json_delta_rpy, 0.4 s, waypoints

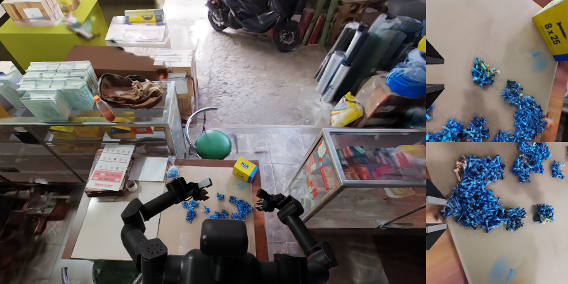R 429 -229 80, 15 51 -85, 96 -28 0, 23. L 468 97 92, 19 -50 -85, -93 -35 0, 24. Camera -82 26 1476, 57 3 -82, 7 -100 1

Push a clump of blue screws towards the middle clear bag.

{"right": {"position": {"x": 0.0, "y": 0.1, "z": -0.1}, "rotation": {"roll": -0.1, "pitch": 0.0, "yaw": -0.1}}, "left": {"position": {"x": 8.5, "y": -17.9, "z": 15.8}, "rotation": {"roll": -0.2, "pitch": -0.1, "yaw": 0.0}, "grip": 0.22}}
